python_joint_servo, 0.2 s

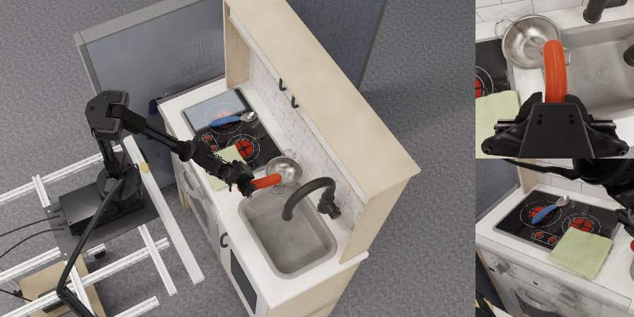R joints -31 2 43 40 18 -56, 289 -138 149, 50 -11 -86, -18 -98 2, 27. Camera -11 -675 1336, 22 45 -87, 90 -44 0
arm.servo_j([-0.548, 0.029, 0.748, 0.701, 0.319, -0.980])
arm.gripper.move(0.027)

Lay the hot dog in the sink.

arm.servo_j([-0.722, 0.201, 0.590, 0.845, 0.406, -1.276])
arm.gripper.move(0.000)
